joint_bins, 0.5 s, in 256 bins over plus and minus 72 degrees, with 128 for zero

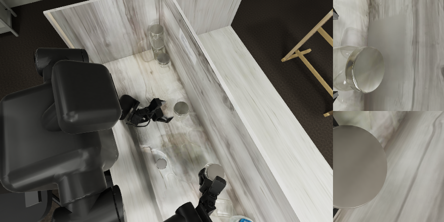R joints 13 -32 0 -100 -8 27 39, 424 -288 79, 59 49 -65, 64 -77 -1, 87. L joints 23 25 -36 -118 24 14 49, 342 119 105, 87 7 -48, 8 -100 0, 97. Camera 196 -210 1009, 13 34 -93, 93 -36 0

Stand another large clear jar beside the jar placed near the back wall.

102 127 163 134 140 118 152 111 138 129 156 113 139 129 145 235
